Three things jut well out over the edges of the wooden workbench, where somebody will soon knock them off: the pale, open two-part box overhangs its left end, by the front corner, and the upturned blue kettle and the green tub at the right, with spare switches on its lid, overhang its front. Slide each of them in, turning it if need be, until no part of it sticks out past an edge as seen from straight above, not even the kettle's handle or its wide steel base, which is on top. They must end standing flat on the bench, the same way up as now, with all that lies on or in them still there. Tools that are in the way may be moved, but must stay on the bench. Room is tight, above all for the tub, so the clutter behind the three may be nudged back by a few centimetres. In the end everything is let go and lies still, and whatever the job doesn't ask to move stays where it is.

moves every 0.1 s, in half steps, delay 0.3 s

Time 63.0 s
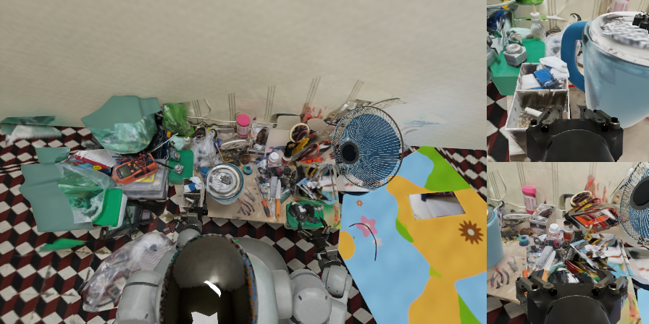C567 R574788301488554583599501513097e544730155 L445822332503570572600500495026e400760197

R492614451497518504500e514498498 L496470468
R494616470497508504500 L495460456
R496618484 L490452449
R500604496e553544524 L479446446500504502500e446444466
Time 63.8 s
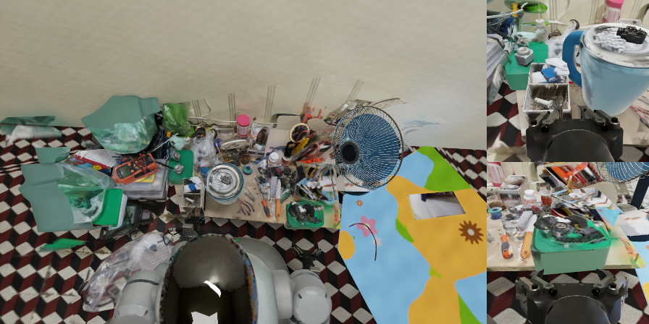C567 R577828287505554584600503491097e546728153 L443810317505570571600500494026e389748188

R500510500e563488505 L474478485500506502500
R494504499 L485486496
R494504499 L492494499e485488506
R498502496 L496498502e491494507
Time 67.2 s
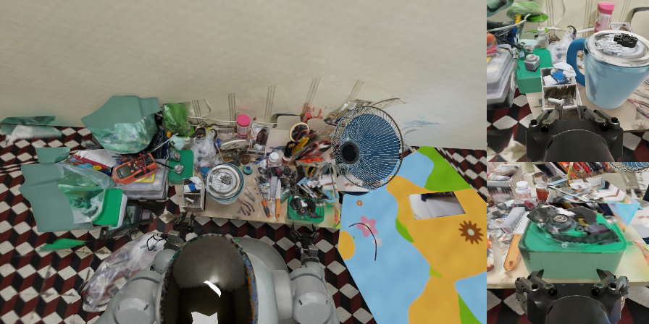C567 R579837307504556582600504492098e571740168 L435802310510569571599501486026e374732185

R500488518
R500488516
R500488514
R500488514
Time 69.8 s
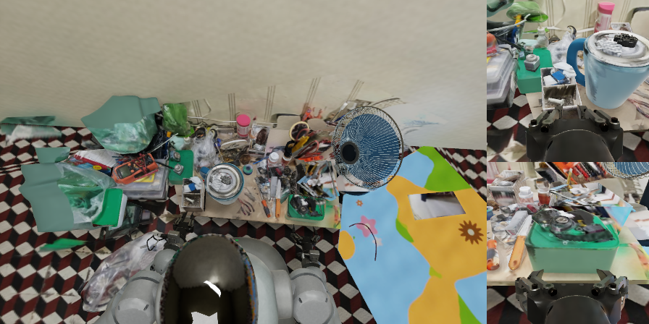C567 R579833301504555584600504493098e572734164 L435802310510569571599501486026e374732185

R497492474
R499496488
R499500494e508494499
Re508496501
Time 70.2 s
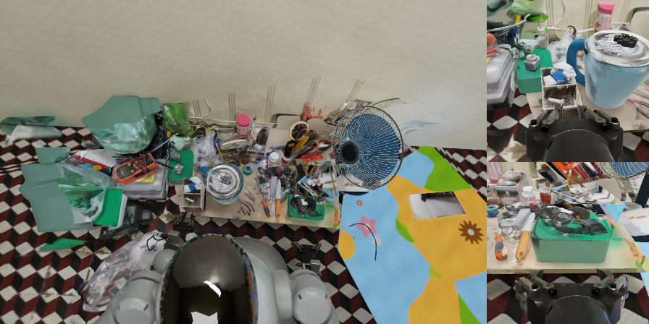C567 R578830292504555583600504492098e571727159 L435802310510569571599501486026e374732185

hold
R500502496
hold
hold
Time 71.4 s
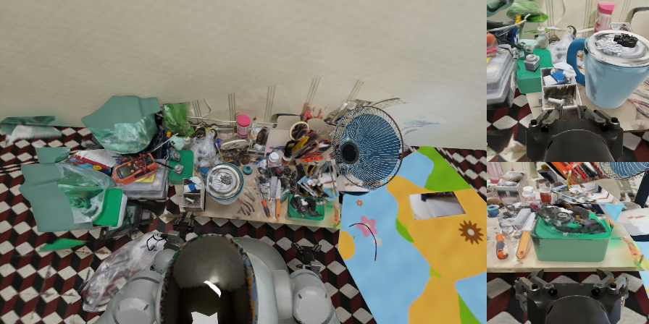C567 R578830291504555583600504492098e571726158 L435802310510569571599501486026e374732185

hold
hold
hold
hold
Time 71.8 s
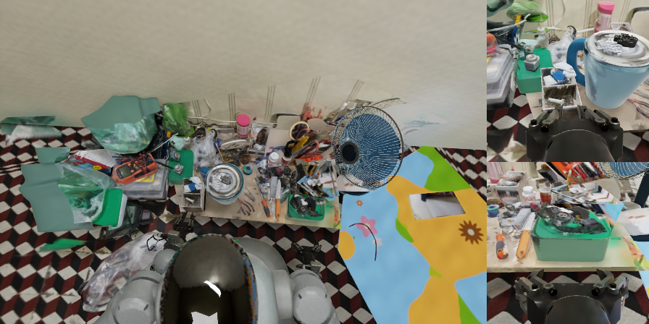C567 R578830291504555583600504492098e571725158 L435802310510569571599501486026e374732185

done
